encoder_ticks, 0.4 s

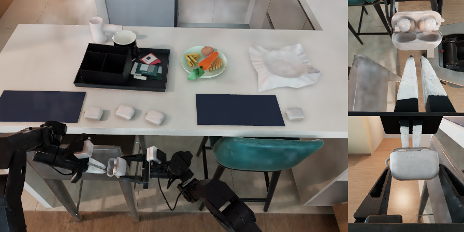R joints 42 165 -101 -73 52 10, 367 177 -1, -8 99 9, 100 8 0, 59. L joints 8 132 -82 47 -56 94, 363 243 -5, 7 -82 -56, -100 -8 0, 8. Camera 5 15 751, 61 2 -79, 6 -100 2
2527,3922,897,1215,2637,2156,59,2138,3551,1119,2585,1413,3121,8

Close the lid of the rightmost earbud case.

2527,3917,898,1214,2636,2156,19,2124,3543,1117,2584,1411,3107,8
